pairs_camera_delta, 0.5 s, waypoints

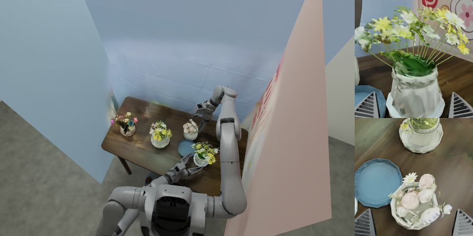R 126 41 1425, -38 57 73, -29 -82 49, 119. L 125 285 1386, 74 -33 58, 61 69 -39, 105. Camera 1384, 2 -52 -85

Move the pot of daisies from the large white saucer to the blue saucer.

R: position x=+0 y=+1 z=+0 rotation rx=+0.1 ry=+0.2 rz=-0.5 grip=+1 | L: position x=-57 y=+8 z=-12 rotation rx=-0.5 ry=+0.3 rz=-0.3 grip=+5
